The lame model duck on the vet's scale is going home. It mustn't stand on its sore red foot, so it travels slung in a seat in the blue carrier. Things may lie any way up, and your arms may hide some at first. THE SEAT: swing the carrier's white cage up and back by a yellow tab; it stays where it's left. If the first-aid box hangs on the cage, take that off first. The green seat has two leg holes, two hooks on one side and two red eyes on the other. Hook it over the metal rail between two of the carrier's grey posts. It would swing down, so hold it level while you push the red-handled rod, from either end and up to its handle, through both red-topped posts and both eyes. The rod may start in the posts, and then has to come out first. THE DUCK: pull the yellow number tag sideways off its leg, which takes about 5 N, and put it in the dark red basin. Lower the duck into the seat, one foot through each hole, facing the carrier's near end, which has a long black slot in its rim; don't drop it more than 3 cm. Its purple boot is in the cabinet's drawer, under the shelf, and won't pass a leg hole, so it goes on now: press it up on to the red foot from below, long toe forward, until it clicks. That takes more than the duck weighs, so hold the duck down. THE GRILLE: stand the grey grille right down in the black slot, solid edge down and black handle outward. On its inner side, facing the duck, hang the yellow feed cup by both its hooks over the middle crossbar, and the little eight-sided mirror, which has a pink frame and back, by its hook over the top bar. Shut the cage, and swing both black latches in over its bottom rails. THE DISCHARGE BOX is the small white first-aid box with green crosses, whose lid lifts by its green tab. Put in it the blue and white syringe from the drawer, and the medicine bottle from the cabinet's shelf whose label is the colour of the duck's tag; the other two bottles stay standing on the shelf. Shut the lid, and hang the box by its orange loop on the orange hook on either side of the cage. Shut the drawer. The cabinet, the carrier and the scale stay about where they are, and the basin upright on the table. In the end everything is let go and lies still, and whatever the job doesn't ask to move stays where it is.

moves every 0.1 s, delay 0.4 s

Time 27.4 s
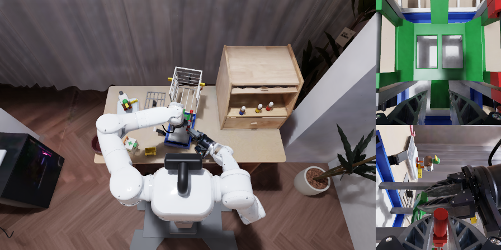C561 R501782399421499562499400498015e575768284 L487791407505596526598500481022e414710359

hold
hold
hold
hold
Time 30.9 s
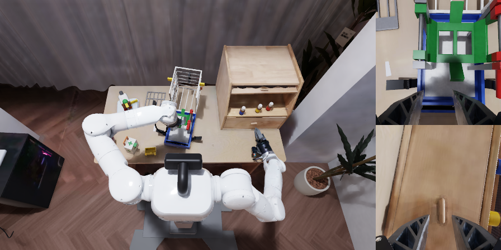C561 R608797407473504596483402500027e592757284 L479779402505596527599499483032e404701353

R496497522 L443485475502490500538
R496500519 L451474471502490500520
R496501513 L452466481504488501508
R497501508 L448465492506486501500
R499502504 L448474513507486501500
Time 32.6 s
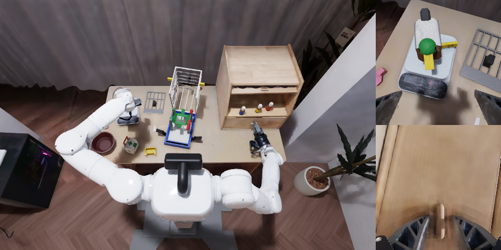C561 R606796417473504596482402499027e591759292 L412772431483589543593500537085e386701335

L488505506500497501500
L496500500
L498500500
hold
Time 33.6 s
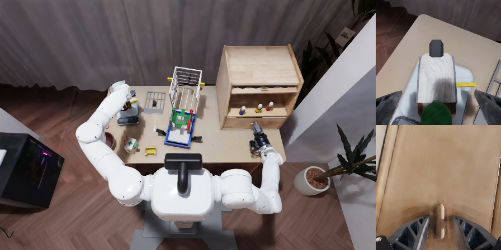C561 R606796417473504596482402499027e591759292 L399783451477587545589500546085e397708348

R500500500500499500473 L494516507
R500501500500500500488 L493520507
R500500501500500500493 L493519507
R500500501500500500493 L495514505
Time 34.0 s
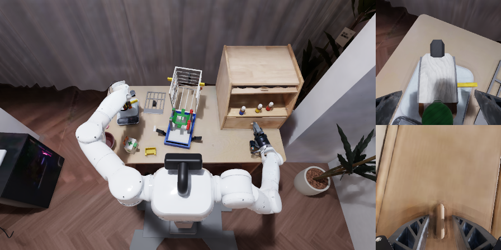C561 R606796417472504596482402499020e591759292 L399784452477586545589499546085e398709348

R500500500500500500493 L496510503
L497505502
L499503500
hold
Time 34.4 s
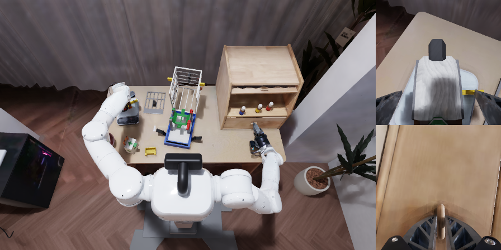C561 R606796417472504596482402499009e592758292 L397790455478586545589499546085e401712351

hold
R500500491 L500500500500500501460
R500500482 L500500500500500501460
R501500468 L501500500500500500460
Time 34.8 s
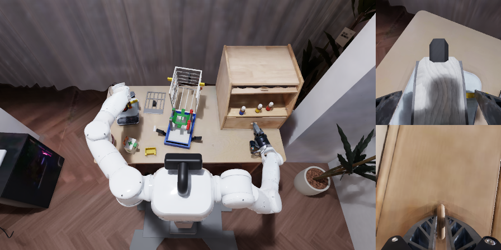C561 R606796417472504596482402499009e592758292 L396792456477586545589499546085e403713352

R501500459 L501500500500500500460
R501500455 L501500500500500500460
R501500455 L501500500500500500460
R501500456
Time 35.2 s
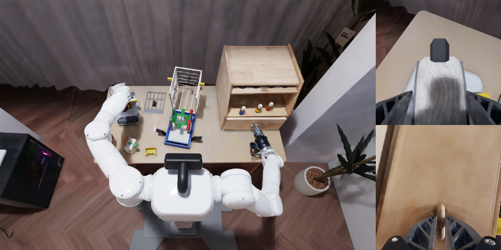C561 R606796412472504596482402499009e592758287 L396792456477586545589500546060e403713352

R501500456
R501500455
R501500455
R500500455
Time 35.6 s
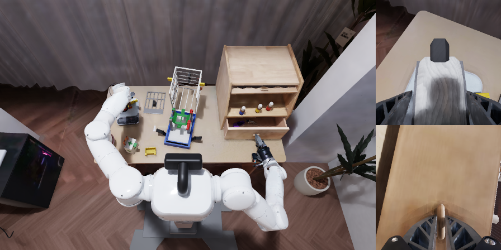C561 R607796395472504596482402499009e592753273 L396792456477586545589500546060e403713352

R500500455
R500500458
R500500461e499482481
R500499469e500485486
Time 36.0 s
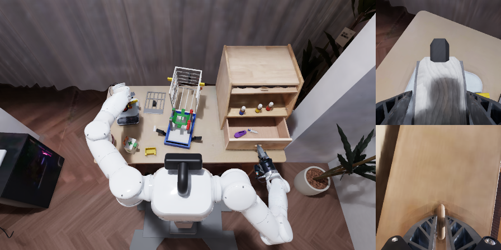C561 R607796377472504596482402499009e591747261 L396792456477586545589500546060e403713352

R499500476
R499499488
R498499495
R498499499
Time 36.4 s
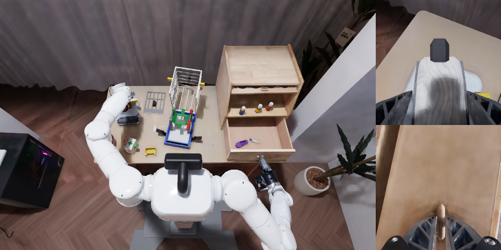C561 R608796360473504596482402499009e590741253 L396792456477586545589500546060e403713352

hold
hold
hold
hold
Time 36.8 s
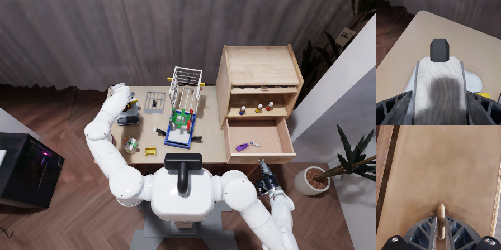C561 R608796356473504596482402499009e590739250 L396792456477586545589500546060e403713352

hold
hold
R499499500501500500523
R499499500501500500523
R499500500500500500515
R500501500
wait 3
R500495482 L501484499
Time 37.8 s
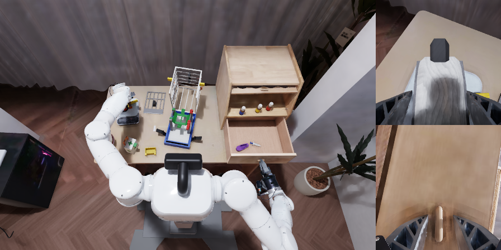C561 R607796356472503596482402498030e589738250 L396792456477586545589500546060e402712352

R499489463 L501467499
R479476466500499499500 L521461493503502500490
R459463479501498498500 L543465483504505500490
R447458490502497499500 L558472475504508500490
R444461494 L557471475505508500490e484500483
R441465503502497500500e465486476 L555472472504509500490e487503486
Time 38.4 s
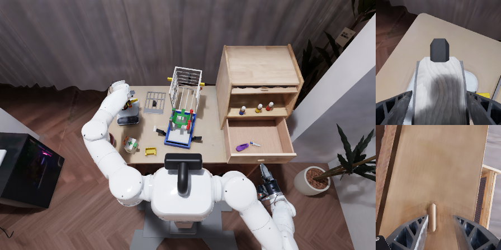C561 R605792347472504596481402498030e587733245 L398785454476586544589500546060e400710350

R440469509503497500500e463497481 L556472471504510500490
R442473519504497501500 L554472470504511500490
R440478524503496502500 L552471470505512500490
R441481531503496503500e482522501 L551470470505513501490
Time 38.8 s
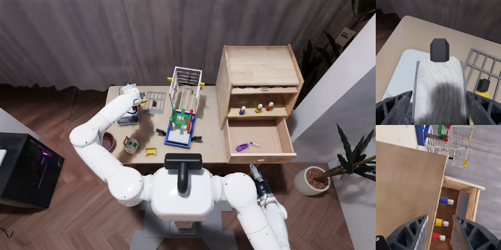C561 R584778344469503595479402497030e578722233 L419774443480584550593499538060e393707343

R443483535503496504500e484532506 L552471469504514501490
R446484539504496504500 L553470470504515501490
R446486541504495504500 L553470471504516501490
R447486543504495504500 L555471473504517500490
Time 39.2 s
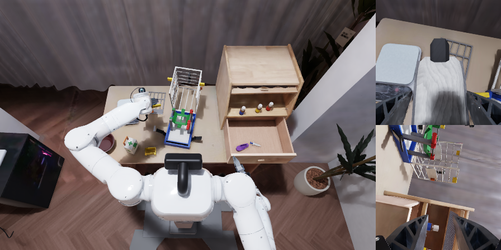C561 R560769352464501593480402493030e568724230 L441764429489582557598498522060e390705340

R449485544504495504500 L555471476504518500490
R450484545503495505500 L556471479504518501490
R452485546503495505500 L557471481504518501490
R453484547503495505500 L533481490502511500490
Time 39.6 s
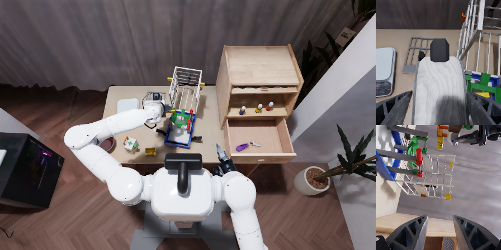C561 R538765369459496591485402489030e564740236 L464754416501579561600499499060e392702342

R453484547503495505500 L507491500
R472489527503497503500 L497496504
R491495508 L499497504e499493499
L499497504e499493499
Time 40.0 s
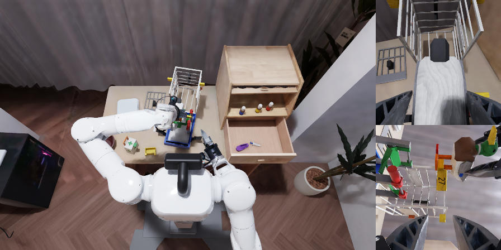C561 R518760388454491588492401485030e561759252 L486744406516578561596500474060e398698349

L498496504
L498498502
L499499501
hold
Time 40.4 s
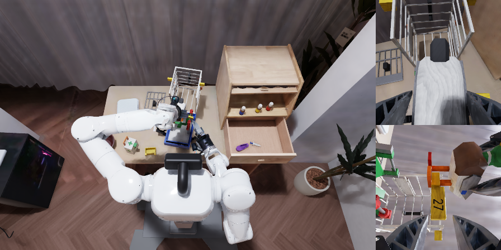C561 R509757397451487586495402482030e557767263 L487743405517578561596500472060e399697349

hold
hold
hold
hold
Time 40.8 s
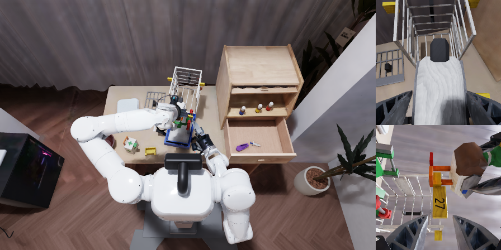C561 R509757397451487586495402482030e557767263 L487743406517577561596500473060e399696349

R499500501500500500519
R499499502499500500519
R495498509499500500509
R491496515
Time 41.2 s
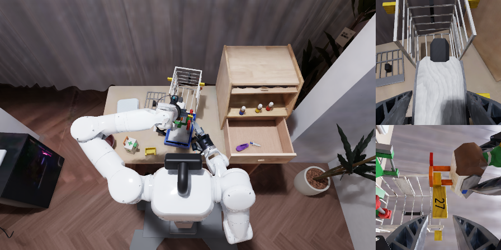C561 R509757397451487586495402482030e557767264 L487743406517577561596500473060e399696349

R490496518
R490497518
R492497514
R494498510
